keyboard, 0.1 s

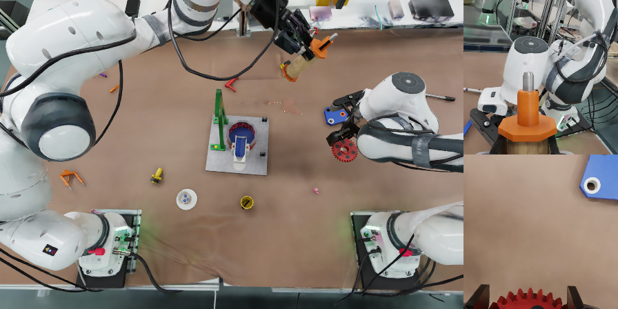R 380 798 329, -4 100 2, 93 3 37, 71. L 181 455 425, 75 44 -50, -42 -26 -87, 36. Camera 930, -3 94 33, 100 3 0

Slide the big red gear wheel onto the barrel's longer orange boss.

R> a2 r12 w2 q1 j1 x39 L> x36
